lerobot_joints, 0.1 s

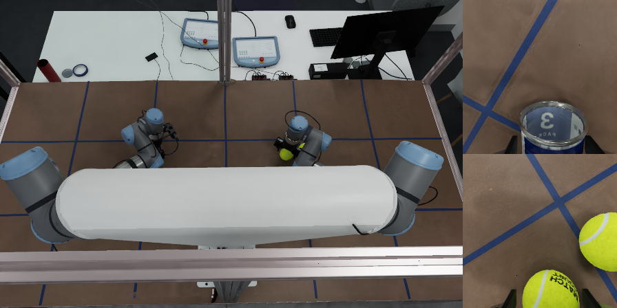R joints 43 -69 90 -73 118 89, 501 -323 30, 0 0 -100, -52 -86 0, 87. L joints -45 -118 -87 -88 -120 9, 516 357 35, -12 18 -98, -85 -53 0, 87. Camera -243 4 1575, 44 -2 -90, -3 -100 1
{"right_j1.pos": 42.8, "right_j2.pos": -69.0, "right_j3.pos": 90.3, "right_j4.pos": -73.2, "right_j5.pos": 117.9, "right_j6.pos": 89.2, "right_grip.pos": 99, "left_j1.pos": -45.0, "left_j2.pos": -117.8, "left_j3.pos": -86.7, "left_j4.pos": -87.9, "left_j5.pos": -119.5, "left_j6.pos": 9.2, "left_grip.pos": 99}

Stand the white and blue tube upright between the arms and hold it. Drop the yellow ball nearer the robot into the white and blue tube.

{"right_j1.pos": 42.8, "right_j2.pos": -68.9, "right_j3.pos": 89.9, "right_j4.pos": -73.0, "right_j5.pos": 117.8, "right_j6.pos": 89.2, "right_grip.pos": 99, "left_j1.pos": -44.9, "left_j2.pos": -117.7, "left_j3.pos": -86.5, "left_j4.pos": -88.1, "left_j5.pos": -119.4, "left_j6.pos": 9.1, "left_grip.pos": 99}
